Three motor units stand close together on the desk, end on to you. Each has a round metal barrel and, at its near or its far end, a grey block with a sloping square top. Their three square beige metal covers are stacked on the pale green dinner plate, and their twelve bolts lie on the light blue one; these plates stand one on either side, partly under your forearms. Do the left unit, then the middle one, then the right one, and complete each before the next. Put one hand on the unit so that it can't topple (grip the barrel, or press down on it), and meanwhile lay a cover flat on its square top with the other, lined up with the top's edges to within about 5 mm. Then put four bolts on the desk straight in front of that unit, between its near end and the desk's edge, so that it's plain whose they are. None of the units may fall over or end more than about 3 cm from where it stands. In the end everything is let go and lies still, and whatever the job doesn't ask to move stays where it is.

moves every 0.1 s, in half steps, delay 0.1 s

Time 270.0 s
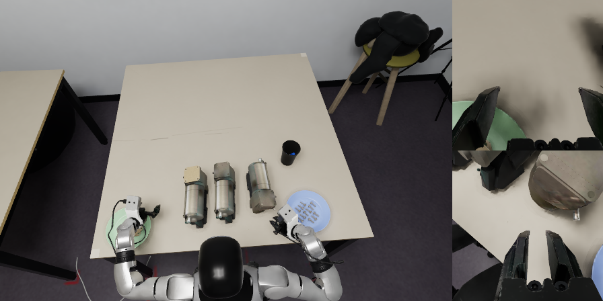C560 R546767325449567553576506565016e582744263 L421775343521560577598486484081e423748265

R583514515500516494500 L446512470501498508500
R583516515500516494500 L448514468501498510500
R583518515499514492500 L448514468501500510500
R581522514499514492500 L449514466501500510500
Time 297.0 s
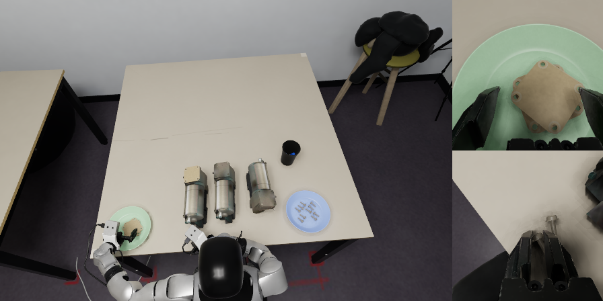C560 R465796311447576537557501582011e531769294 L397789324514563576599499483081e423749259

R481494490504494502514
R485492489504494502509
R485490489504494502506
R485490489504494502500
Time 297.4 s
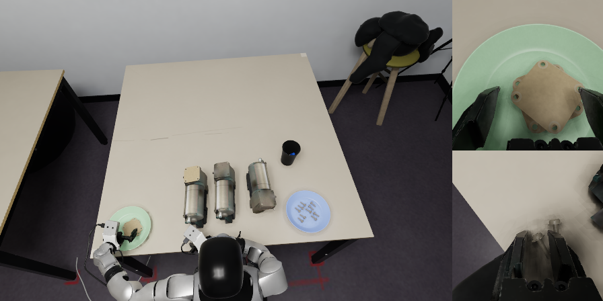C560 R465797311447576537557500582020e530769294 L397789324514563576599499483081e423749259

R485490489504494502500
R491494493504496502500
R494496496
R496496496
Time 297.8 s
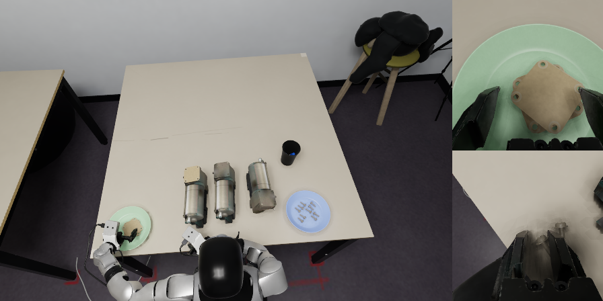C560 R463796310445575537556499583020e529769294 L397789324514563576599499483081e423749259

R498496498
hold
hold
hold
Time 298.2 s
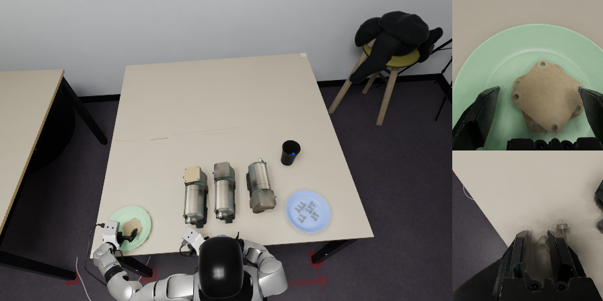C560 R463795310445575537555500583020e530769294 L397789324514563576599499483081e423749259

R518482499500498500500
R536466501
R558464503496496500500
R568472505496494500500
R576482508498494500500
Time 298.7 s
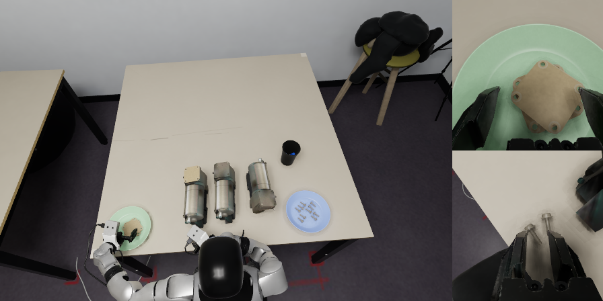C560 R472790312445575537555499584020e536768295 L397789324514563576599499483081e423749259

R572484506498492500500
R572486508498494502500
R572486508496492502500
R572488508496494502500e584470501
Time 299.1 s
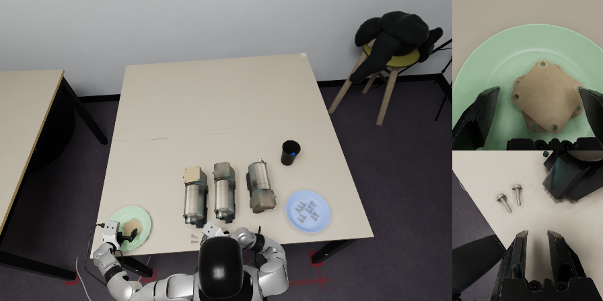C560 R485788314444575535552499585020e548766295 L397789324514563576599499483081e423749259

R571490510498494502500e585464495
R569492509
R571490516
R573490520502502502500
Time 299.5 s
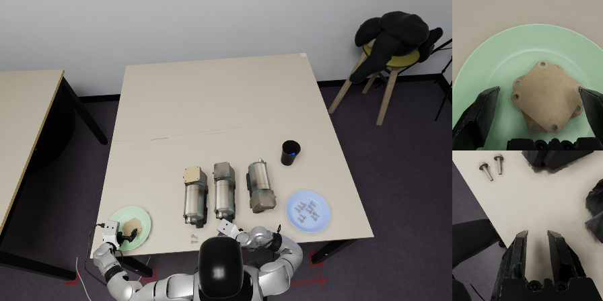C560 R499788315443576531550501587020e563760292 L397789324514563576599499483081e423749259

R575488522502504500500
R572488524502506500500
R574488526504508502500
R574488526504510502500
